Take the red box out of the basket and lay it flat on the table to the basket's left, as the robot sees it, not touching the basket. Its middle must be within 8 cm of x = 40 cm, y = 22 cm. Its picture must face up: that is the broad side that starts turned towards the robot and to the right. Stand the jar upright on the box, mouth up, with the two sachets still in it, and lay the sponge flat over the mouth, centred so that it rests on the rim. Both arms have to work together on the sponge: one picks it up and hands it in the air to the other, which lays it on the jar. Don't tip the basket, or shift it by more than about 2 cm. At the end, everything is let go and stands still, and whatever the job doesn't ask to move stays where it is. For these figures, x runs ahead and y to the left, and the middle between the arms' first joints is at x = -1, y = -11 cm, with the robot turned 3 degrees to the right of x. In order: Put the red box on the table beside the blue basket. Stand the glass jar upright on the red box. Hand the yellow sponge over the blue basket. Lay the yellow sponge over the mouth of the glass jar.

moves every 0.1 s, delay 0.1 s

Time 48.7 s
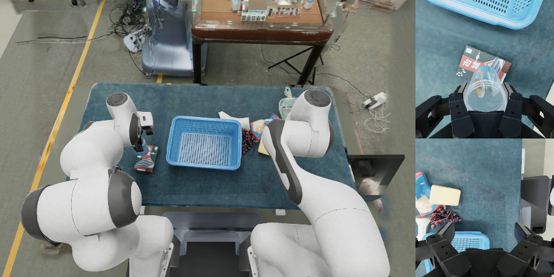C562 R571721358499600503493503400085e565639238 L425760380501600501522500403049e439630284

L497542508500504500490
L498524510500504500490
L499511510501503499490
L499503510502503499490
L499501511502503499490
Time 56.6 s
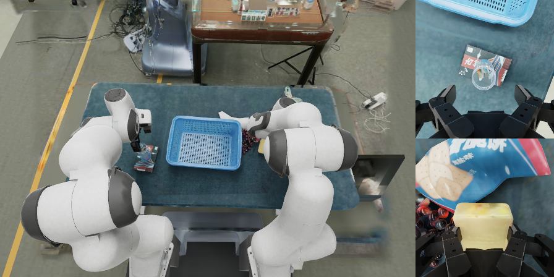C562 R577789404498600504596503472058e564644321 L424755382501600500518499402085e439630282

R499446495498505502490
R497425492497507504490
R485412487496512506490
R473407483496516507490
R449425479494522509490
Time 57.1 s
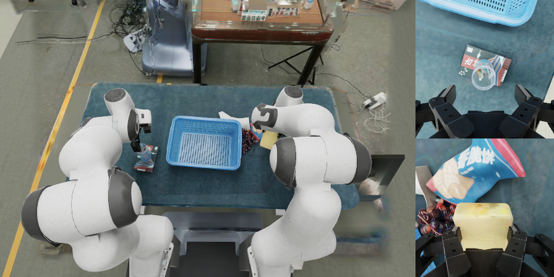C562 R576770404497600502592504462058e565639311 L424755382501600500518499402085e439630282

R430444476492527511490
R416469475491529512490 L510496500501501497500
R407488475490530513490 L520492500501502495500
R403498475490531514490 L538485499501504489500
R404501473490532515490 L551478499502506485500
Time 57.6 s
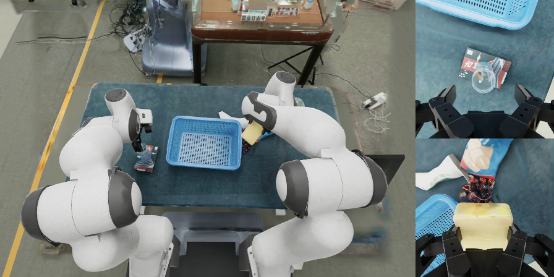C562 R552752399486599497573508432058e565633296 L427755382503600500518499402085e439630282

R406500473490532515490 L561469498502508481500
R408497474491532515490 L566462498503509479500
R409496476492533514490 L569459498503509478500
R410495476492533514490 L570458499503509478500
R414496476492532513490 L564462499503509480500
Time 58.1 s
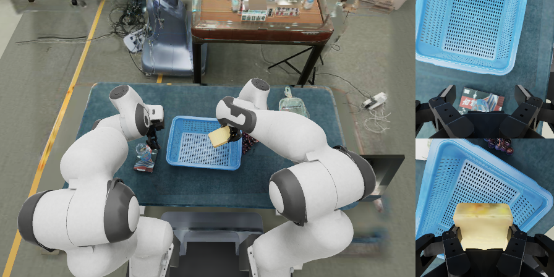C562 R517753391469595494537507407058e560633295 L450747382526597500510497401085e439630277

R419496477492530513490 L559465500503508481500
R435497481494524511490 L546471500503507484500
R450498484495519509490 L535476501502506487500
R472500490497513506490 L521482501502504491500
R487501494498508504490 L511485501502503494500
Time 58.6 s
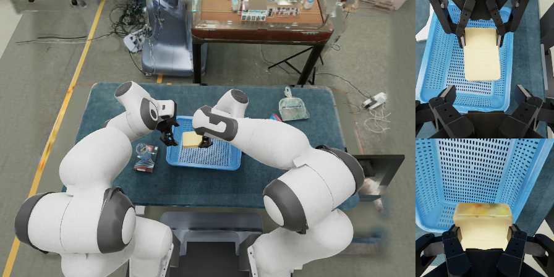C562 R490751384457590499506501400058e556633293 L469739382544590499502498400085e437630275

R495502496499504503490 L505488501502502496500
R498502496499503503490 L503489501502502497500
R498502496499502503490 L503489501502502497500
R498502496500502503490 L503489501502502497500
R498502496 L503491501502501498500
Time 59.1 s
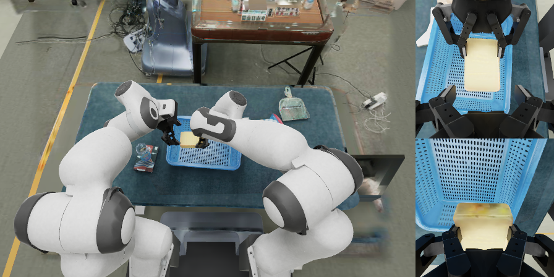C562 R488751384456590499500500400058e556633293 L471738382546589499501499400085e437630275

R498501497 L501493500
R498500497 L501497500
R498498498
R499498499
R500498500 L499503499
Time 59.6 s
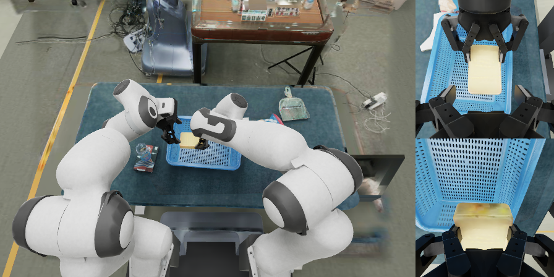C562 R488752383454589500500500400058e556633293 L472735383547588501501501400085e437630273

R500498500 L499503499
R500498500 L499503499
R500498500 L499503499
R500498500 L499503499
R500498500 L499503499
L499502499
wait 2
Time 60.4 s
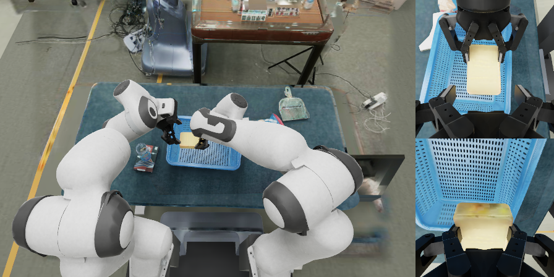C562 R488752383454589500500500400058e556633293 L472735382547588500500500400085e437630273

hold
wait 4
L504509502501501502500
L507518502501501504500
L510527503502501505500
L512534504501500505500
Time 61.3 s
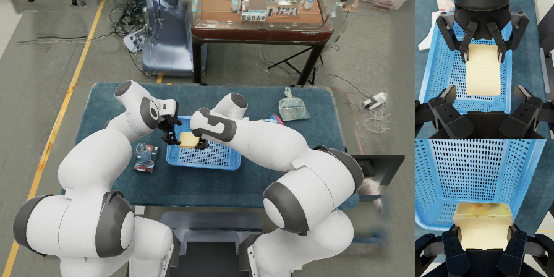C562 R488751383454589500500501400058e556633293 L472737382546589501500501400085e437630274

L514536504501500504500
L516536505
L516534505
L516532505
L511522505
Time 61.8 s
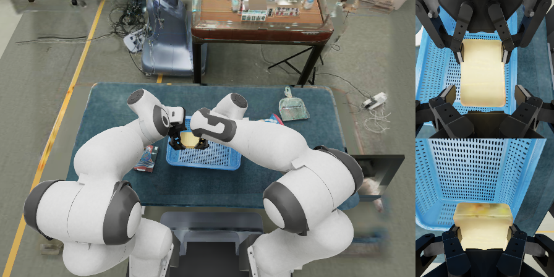C562 R488752383454589500500500400058e556633293 L477749382542591501500501400085e440630280

L508514504
L505506505
L504502505
L503499505501500500460
L503497505501500499460
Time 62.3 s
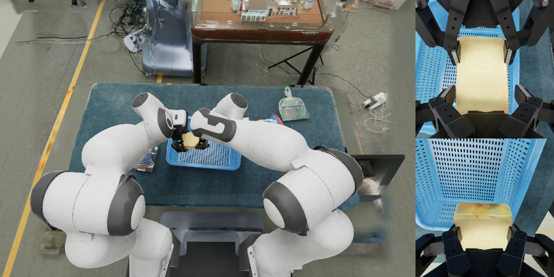C562 R488752383454589500500500400058e556633293 L478753382542591501500501400084e441630284

L502497504501500499460
L502497504501500499460
R499498501 L502498503500500500460
L502498503500500500460
L502498503500500500460
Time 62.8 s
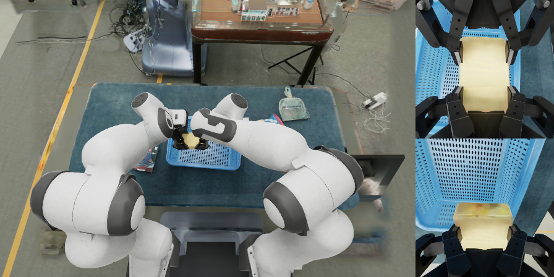C562 R488752383454589500500500400058e556633293 L478753382542591501500501400055e441630284

L502498503
L502498503
L502498503
L502499503
L501499502
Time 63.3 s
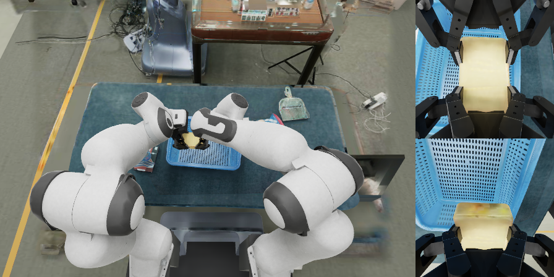C562 R488752383454589500500500400058e556633293 L478752383542591501500502400055e441630284

L501500502
R498500499
R498501499
R498500499499499500527
R498500499499499500527
R504493499499499500527
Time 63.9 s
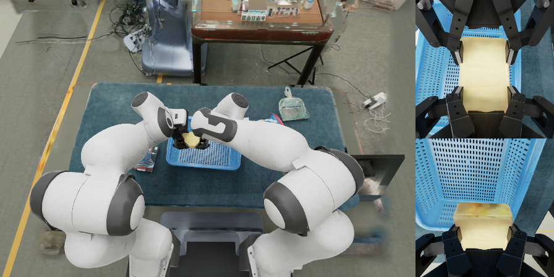C562 R488751383454589500500500400060e556633292 L478752383542591501499502400055e441630284

R510485499499499500523
R523472501500500499510 L485503499
R536462502 L470504497499499500490
R544456502 L446504497
R547455501 L427503496499500498490
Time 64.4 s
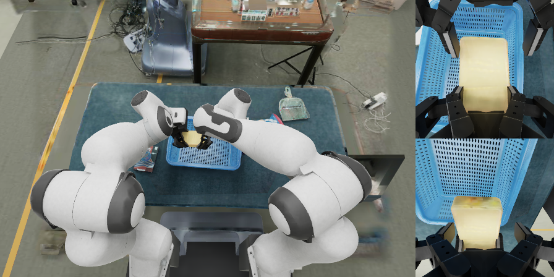C562 R491744382453588498502499400085e559632288 L476752385542591502500502400055e440630285

R542464500 L413503494
R535475500 L407502493499502497490
R525489499 L408501493499502497490
R518500500 L411501494499502497490
R514506500500501497500 L416505495499503497490
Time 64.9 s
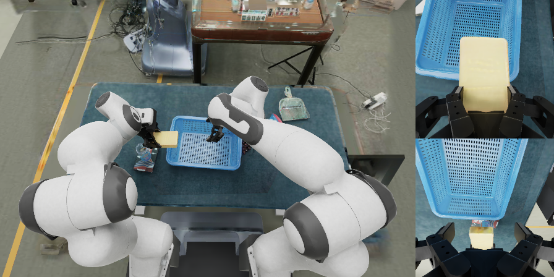C562 R500730383452588499501500400085e565630279 L444753384544590502503501400055e436630286

R514508500500501497500 L421510496499503497490
R513508501500501497500 L441520496499504498490
R513508501500501497500 L459527497499504499490
R512506501 L481529496499504499490
R509504502 L495527497499504498490
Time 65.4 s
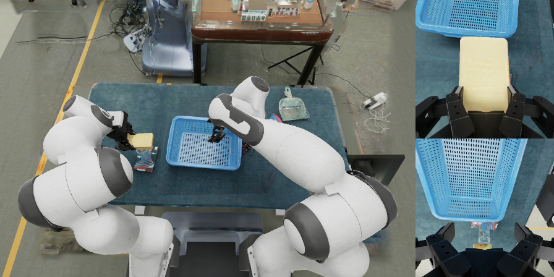C562 R501731382454589499501500400085e565630278 L419758382544590501503500400055e433632294

R505502502 L501518499501503497490
R501500501 L502509500502502497490
L502503501503501498490
L503499501503501498490
L503498500503501498490
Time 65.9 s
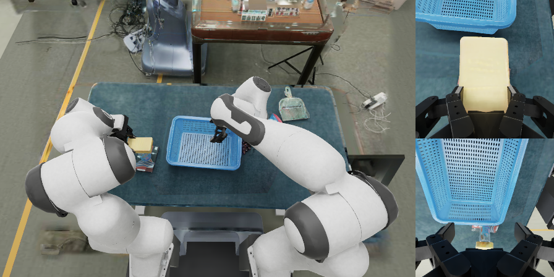C562 R504732383454589499501500400085e565630278 L417764382544590498501497400055e433633301

L504498500503501498490
L503499499503500498490
L502499498
L501499497
L500500496
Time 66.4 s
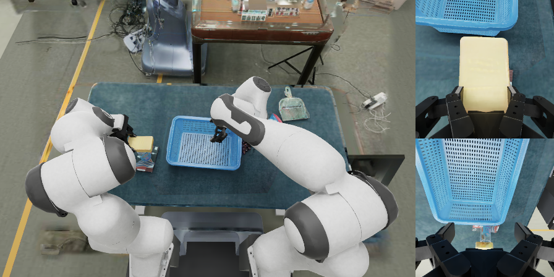C562 R504731383454589500500500400085e565630278 L418764383546589500500499400055e433633301

L501500496
L502500496
L502499497
L502498498
L501497499
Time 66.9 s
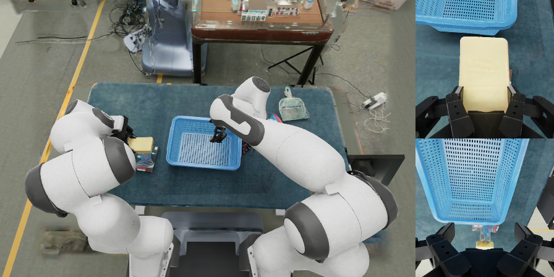C562 R503731383455589500501500400085e565630278 L418764382546589500500499400055e433633300

L501497500
L500498500
hold
hold
hold
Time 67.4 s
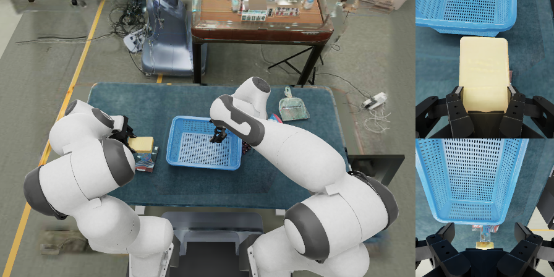C562 R503731383455589500501500400085e565630278 L418763382546589501501500400055e433633299

hold
L499504500
L499508501
L499508501
L499507501
L499506501
L499506502
L499505502500501501530
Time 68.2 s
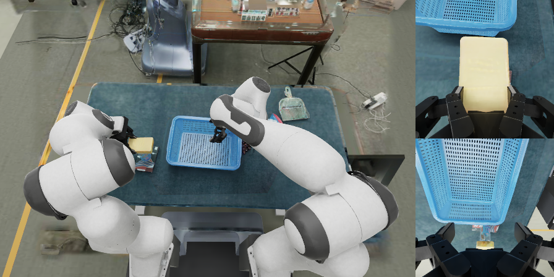C562 R503731383455589500501500400085e565630278 L418764381546589501501500400055e433633299

L499505502500501501530
L499505502499501500530
L500504502499501500522
L493488502499501500510
L487471503
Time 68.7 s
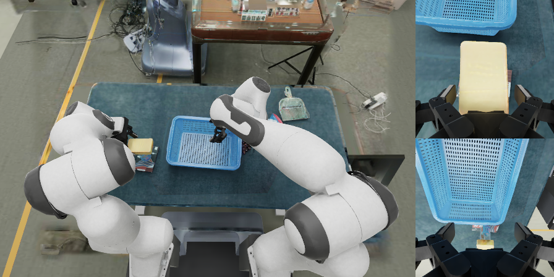C562 R503731383455589500501500400085e565630278 L418765381546589501501500400085e433633299

L479452503
L473437501
L475436498
L479443495
L487461493498498501500
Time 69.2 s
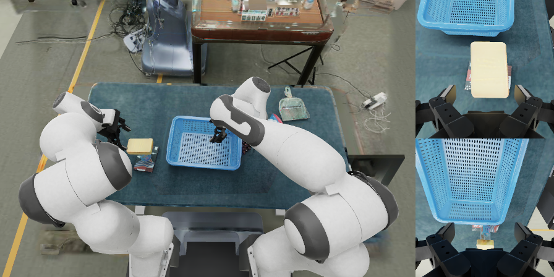C562 R503731383455589500501500400085e565630278 L412752384546589502499503400085e432632295

L493477491497498501500
L496488491496499501500
L497492490495499501500
L497492491495499501500
L497492491495499502500
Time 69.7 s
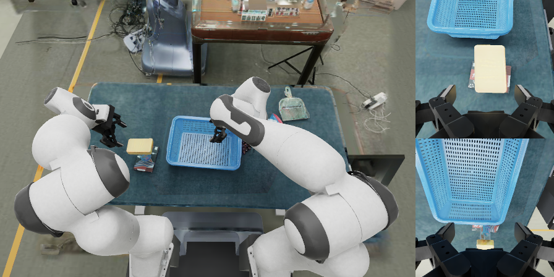C562 R503731383455589500501500400085e565630278 L410746384547588503499503400085e432631291

L497492494497499501500
L498492496
L499494498
L500496499
hold
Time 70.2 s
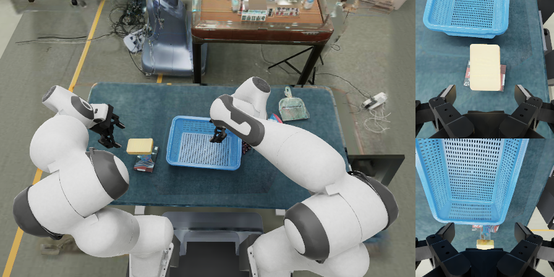C562 R503731383455589500501500400085e565630278 L409744382546589500500500400085e432631290

hold
L501502500
L501502500
L501502500
L501502500
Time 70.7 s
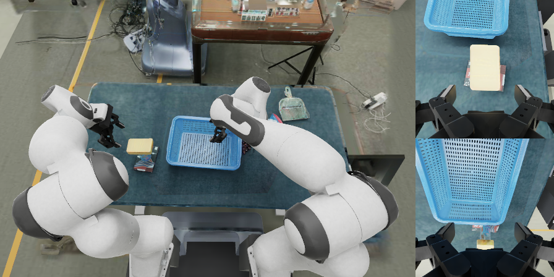C562 R503731383455589500501500400085e565630278 L409744382546589500501500400085e432631289

L501502500
L500502500
L500502500
L500502500
L500502500
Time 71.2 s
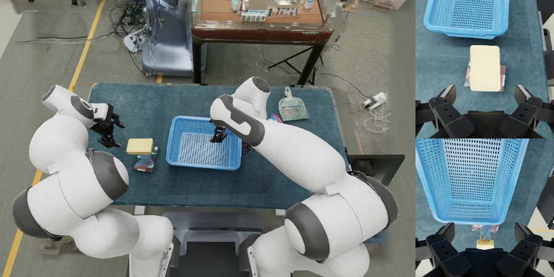C562 R503731383455589500501500400085e565630278 L409744382546589500500500400085e432631289

L500502500
L500502500
L500502500
hold
hold
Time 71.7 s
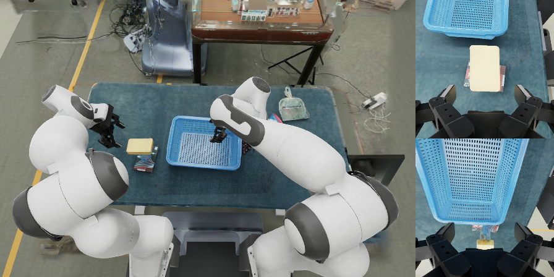C562 R503731383455589500501500400085e565630278 L409744382546589500500500400085e432631289

done
